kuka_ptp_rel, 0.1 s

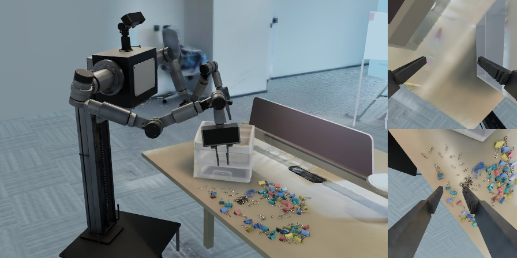R joints 161 -104 -101 -42 10 108 -90, 508 -103 181, 8 9 -99, 93 35 10, 36. L joints -108 -85 106 -134 -10 133 -23, 391 391 206, 29 -3 -96, 1 -100 4, 92. Camera 944 -1678 932, -32 88 -34, 94 34 0

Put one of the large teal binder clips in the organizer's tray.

R: PTP_REL {A1 -1.25, A2 1.16, A3 -1.03, A4 1.86, A5 -0.16, A6 -2.50, A7 -2.39}
R: GRIP(36.7)
